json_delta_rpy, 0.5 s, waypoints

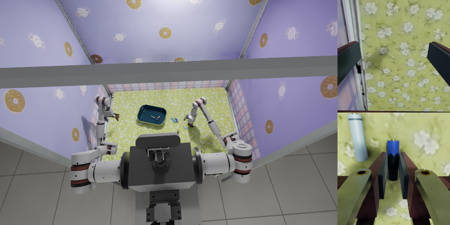R 430 -245 21, 0 -1 -100, 79 -62 0, 13. L 477 399 108, 2 -2 -100, -1 -100 2, 78. Camera -162 -27 1298, 50 -3 -87, -7 -100 -1

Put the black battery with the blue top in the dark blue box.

{"right": {"position": {"x": 45.9, "y": 111.2, "z": 66.1}, "rotation": {"roll": 2.5, "pitch": -3.2, "yaw": 0.0}, "grip": 0.08}, "left": {"position": {"x": -0.2, "y": -0.2, "z": 0.0}}}
